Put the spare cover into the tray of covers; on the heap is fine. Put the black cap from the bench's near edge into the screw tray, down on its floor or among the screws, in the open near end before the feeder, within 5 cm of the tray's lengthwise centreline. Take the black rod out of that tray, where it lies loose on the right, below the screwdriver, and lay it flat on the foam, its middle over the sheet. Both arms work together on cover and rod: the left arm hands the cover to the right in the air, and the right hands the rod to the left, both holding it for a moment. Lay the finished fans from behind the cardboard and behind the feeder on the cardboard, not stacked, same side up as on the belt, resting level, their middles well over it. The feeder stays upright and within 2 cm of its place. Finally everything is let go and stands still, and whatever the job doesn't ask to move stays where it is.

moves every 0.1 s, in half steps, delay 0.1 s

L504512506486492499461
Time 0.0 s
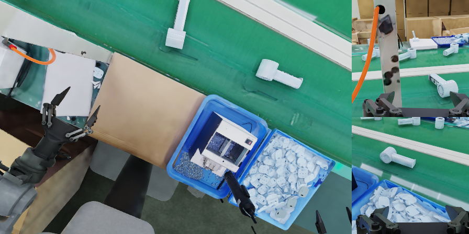C601 R613644151492558581600501510090e538592047 L441643235554528580583501444090e354590107

L505526510474486501461
L511520515472484498472e503542526
L511520517470482498491e500550534
L515520515472484500500
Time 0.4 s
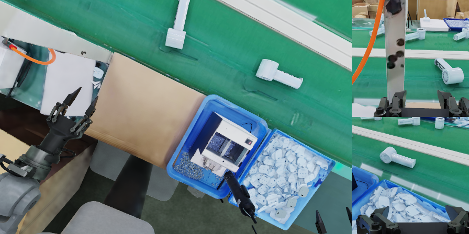C601 R613644151492558581600501510090e538592047 L441650237545544578588492454052e356596109

L515518515472484498500
L513520515472484496500e532572540
L511518519472484498500e533576550
L511522517472484500500
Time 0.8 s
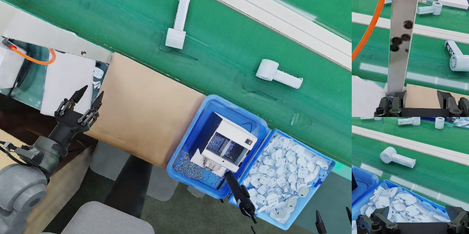C601 R613644151492558581600501510090e538592047 L442656239536561570593483468051e361610117

L513518521472482498500
L509526517472486502500e456546646
L507526518474484503500
L507528518474480503500
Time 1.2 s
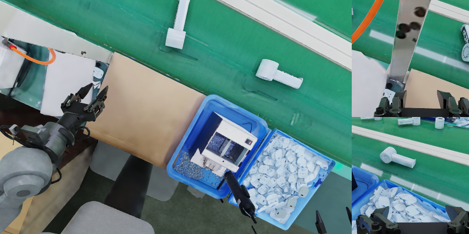C601 R613644151492558581600501510090e538592047 L444662241527576559596477485051e358622140

L505530518474480503500e544548575
L503532518474478503500e544542567
L497534518476476505500
L497536516478474505500
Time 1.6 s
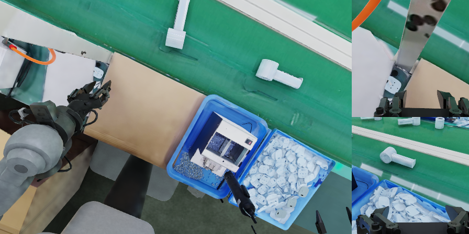C601 R613644151492558581600501510090e538592047 L444667243518586547598478503051e366631153

L493538514478472505500e375406738
L475540517483472513500e367356779
L457544520487468519500e427356738
L453542517491470522500e479390667
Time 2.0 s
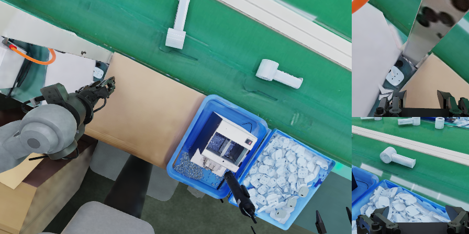C601 R613644151492558581600501510090e538592047 L445674245510593536595481525051e354620187

L465532516495478518500
L479524511497484512500
L485514509500490508500
L488510505500492506500
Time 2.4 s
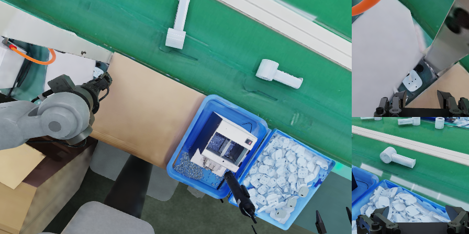C601 R613644151492558581600501510090e538592047 L438681247492595531590493543051e353603214

L486512503500490506500
L486512505500490506500
L486512505498490506500
L486512505498490506500
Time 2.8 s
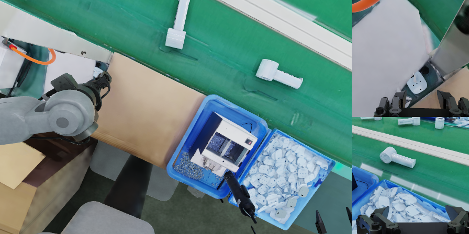C601 R613644151492558581600501510090e538592047 L436684247487595529587497549051e355599219

L486510507500490506500
L490506505500492504500e511482525
L496502504
L498500504
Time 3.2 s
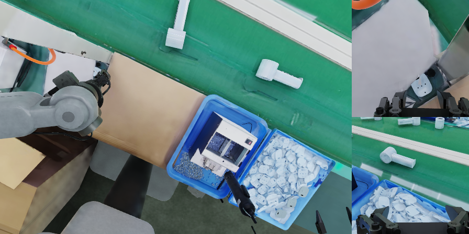C601 R613644151492558581600501510090e538592047 L434685248483595527584500554051e357596223

hold
hold
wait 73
L500510504500496500487
L500516508500494500487
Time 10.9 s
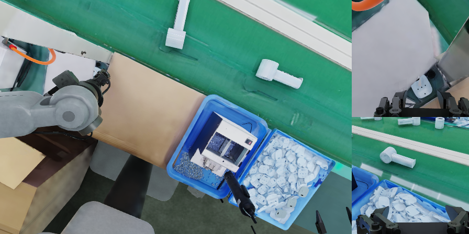C601 R613644151492558581600501510090e538592047 L434686248482595527584500555051e357596224

L500518506500494500492
L502514502500494500500
L502514498e509492513
L502514496e507490514
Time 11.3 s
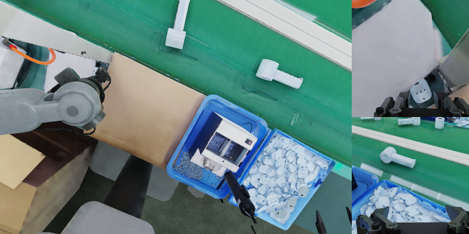C601 R613644151492558581600501510090e538592047 L433688250481594527581500559039e358597224

L500512500
L500514500
L498510498
L500510498
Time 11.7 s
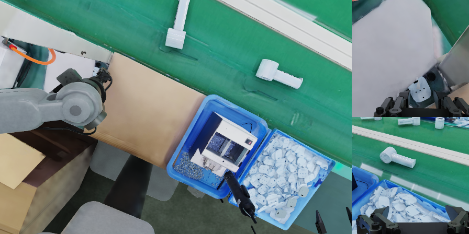C601 R613644151492558581600501510090e538592047 L434690250481594527581499559039e359596226

L500510498
L498508498
L498508498
L500510498
L498510498
L498508498
L500508498
L500510498
L498510498
L498508498
L498508498
L498510498498500500495
L500510498498500500495
L500508498500500502495
L498504496498500502494
L498504496498500500494
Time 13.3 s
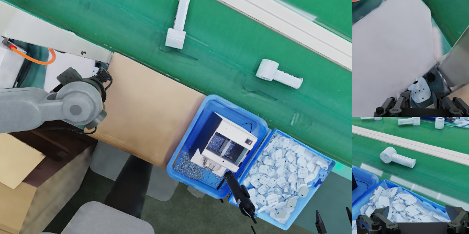C601 R613644151492558581600501510090e538592047 L434690250481594527581500559034e359596226

L496504494498500500494
L496504494498500502494
L498504494498502502494
L498504494498502500494
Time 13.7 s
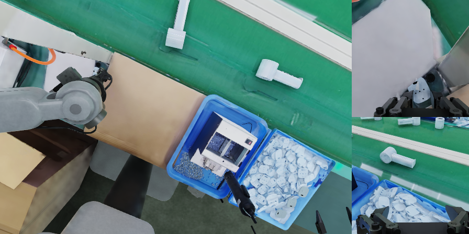C601 R613644151492558581600501510090e538592047 L434690250481594527581500559028e359596226

L498504494500500500495
L498504494500500500507
L498504492
L498504492
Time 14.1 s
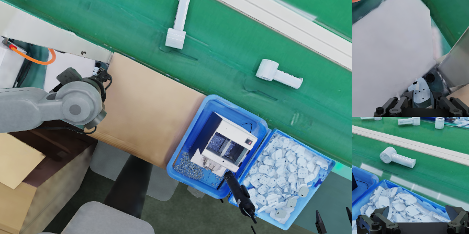C601 R613644151492558581600501510090e538592047 L434690250481594527581499559028e359596226

L498504494
L498504494
L498504494
L498504494
L498504494
L498504494
L498504494
L498504494
L498504494
L498504494
L498504494
R500500500500500500460 L503484490
R500500500500500500460 L505466486
R500500500500500500460 L513446483506510498500
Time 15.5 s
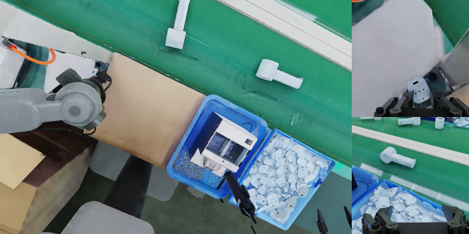C601 R613644151492558581600501510070e538592047 L433689249481594526581500559028e358595226

R500500500500500500471e506478492 L517436481512520499500
R500500500500500500483e507474490 L519452479516528497500
R498504498498498500492 L519466491520534497500
L513478487518534499500
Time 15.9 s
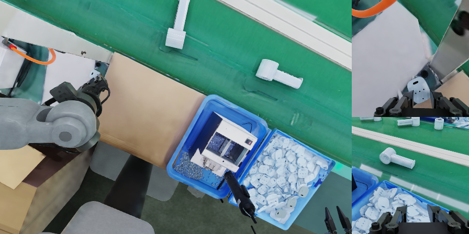C601 R614644151492558581600501509033e539589046 L436679247487591539589494546028e357589228

L517478491518532497500
L515480491518532497500
Re504480494 L513482489518532499500
Re506476492 L513484487516532499500
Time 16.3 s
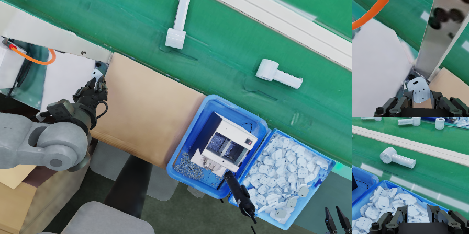C601 R614644151492558581600500510032e539588046 L439674247499584554597487522028e353587226

R498504496 L515484487516532497500
R477498517496502506500 L511486489514526499500
R456488538495504512500 L509488488512522501500
R439482549495502512500 L512488493512520499500e483498483
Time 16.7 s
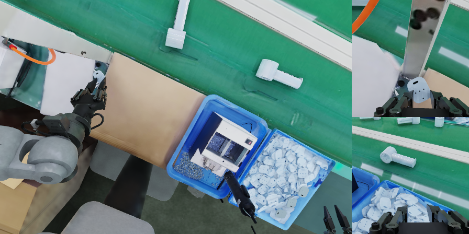C601 R611644153491559580600504508032e540585045 L442670246512577563599485500028e350584224

R462488530498500506500 L506494492506512498500e487502485
R460488530498500506500 L508494492506512498500
R454488538493504512500 L516488497512518499500
R439482549495500512500 L512490493512520501500
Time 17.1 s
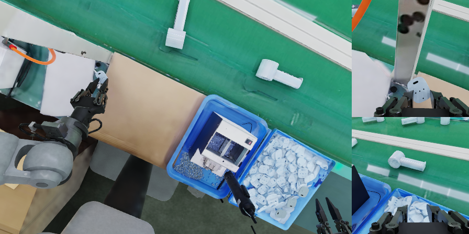C601 R602642160488561578599511506032e539585044 L445668245520572567598484487028e347583222

R462486530498500506500 L506494492506512500500
R462488532498500508500e510480497 L510494493506512498500
R454486540495502512500e516474499 L518488495510518499500
R439486547493500512500 L516490493512520501500
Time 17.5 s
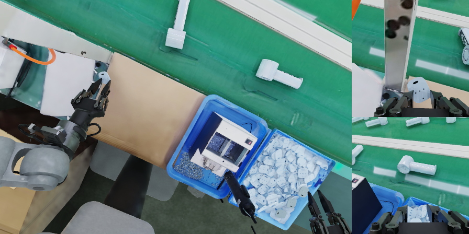C601 R594639167485562577598519504032e539583044 L447666245529567569596485475028e345582221

R460490532496500506500 L510494495508512498500
R460488532498498506500e520470501 L512496495506512498500
R452486541495502510500e528462504 L522490497510518499500
R437488545491500512500 L524490495512520501500
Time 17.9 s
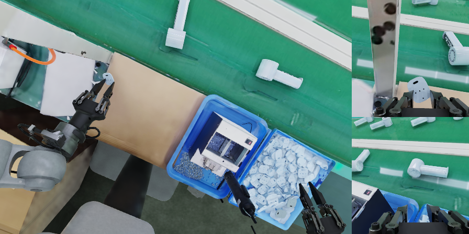C601 R585636175482563576597526501032e543579045 L451664244538561569592486463028e344581220

R456490530496498508500 L514496497508512500500
R460488532498498506500e530472510 L518494499508512500500
R454488542495500510500e539464514 L528490498512518499500
R435490547493496512500 L532488496512520499500e496506492
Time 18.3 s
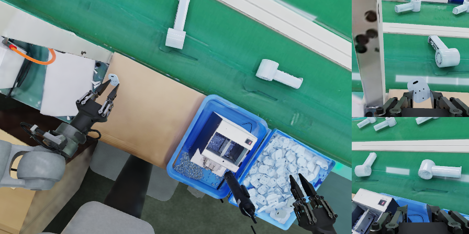C601 R576634182479564574595533499032e548575046 L455663243546556569587489451028e344581219

R458494530496496506500 L518496497506512500500e496506492
R458496530496496506500e537462518 L522494499508510498500
R452494539493498510500e549456527 L534490498512518499500
R435496547493494510500 L540492492512520499500
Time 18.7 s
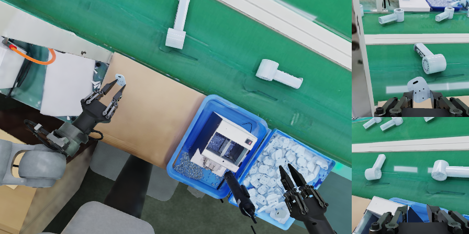C601 R568632190474564572592539498032e555570050 L461661242554551567581492441028e344582219

R456498530496494506500 L524492499508512498500
R458498532496492506500e542468532 L532494498508512498500
R454498542496492508500e554462547 L544490496512518499500
R439502547496490508500 L552488495512522499500
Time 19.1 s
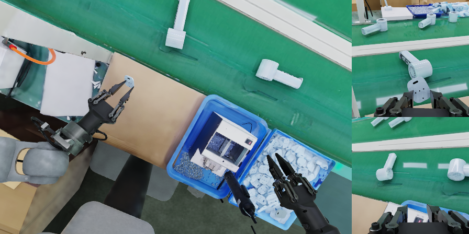C601 R559631198468565569590544500032e564565056 L468659241562546564573496432028e345583220

R458502530498492506500 L530492500508512498500
R458504532498490506500 L536492498508512498500
R454506544498488506500e551476565 L554492493512518499500
R445508553498484506500e558476581 L564488496514520499500e524528509
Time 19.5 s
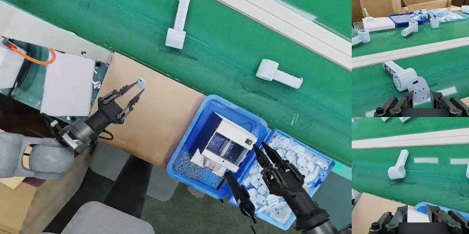C601 R550632205461564566587549504032e572561065 L476658240570541559565501424028e348585222

R462512530496488504500 L540494498508512498500e512520501
R466516532498484502500 L542492498508512498500
R458520542500478504500 L560490493512518499500
R449524549500474504500 L572484496514520497500
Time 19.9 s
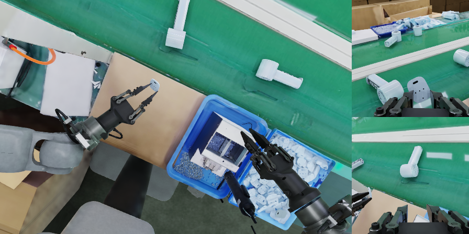C601 R542634213452563561584552512032e581558079 L487657238576536553555506417028e352589224

R449528549500474502500 L572488496514520497500
R449530551500472502500 L572488496514522497500
R451528545500474502500 L566488498514520499500
R470518528500484500500 L540492502508510500500e518516503
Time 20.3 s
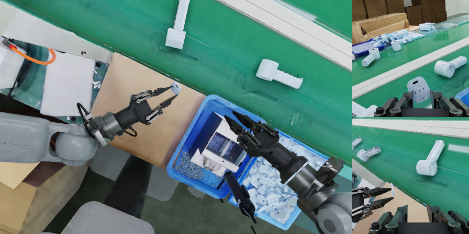C601 R532638223440561552579554528032e589557098 L501654237585530544542514410028e359593228

R475518519500492500500 L534492500506508498500e514518499
R477520519500494502500 L534494498506510498500
R475522517500494502500 L534494498506510498500
R479518515e504490540 L528492502506506498500
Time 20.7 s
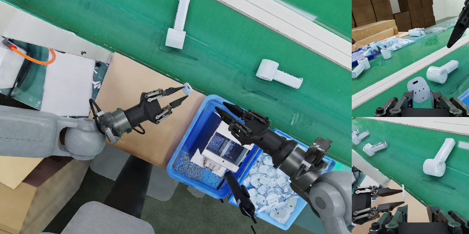C601 R527642228437561548577554533032e591557108 L508653236588528539535518408028e363596229

R481514511498496500500e504486536 L524494499506506498500
R489510509 L520494499504506498500
R491504512 L516496501
R491506510500498500500 L516494499502504500500
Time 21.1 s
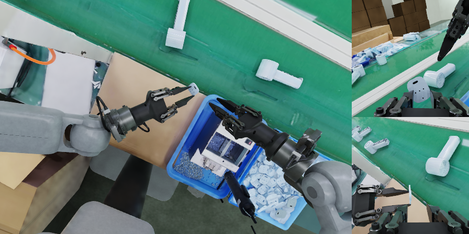C601 R524644230435561546576555534032e591556115 L512653236589526536531521407028e366596230

R492508508 L516494499504504500500
R492508508500496500500 L516494501504504498500
R492506506 L512496499
R496504504 L508496500
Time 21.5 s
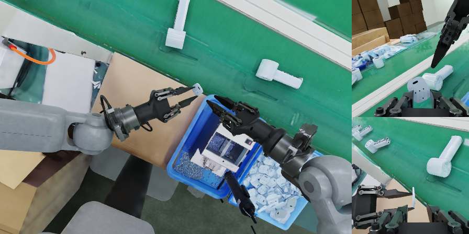C601 R522645231435561545576555536032e591556117 L514653236590526534529522407028e367597231

Re500490506 L506496498
Re500490504 L504496498
L504496500
L504496500
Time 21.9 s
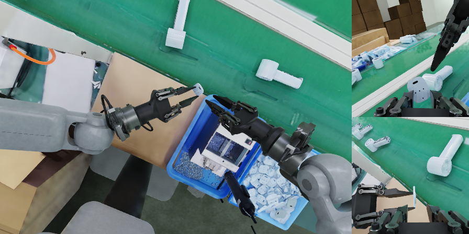C601 R522646232434561545576555536032e591555119 L515652236590526534529522407028e368597231

L504496500
L504496498
L504496498
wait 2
R488508507500500500495
R479514513500500500495
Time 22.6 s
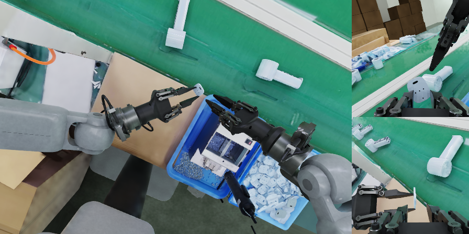C601 R522646232435561545576555536032e591555119 L515652235591525534529522407028e368597231

R475518509500500500492
R482516507500500500492
R486512503500500500492
R488510505500500500492
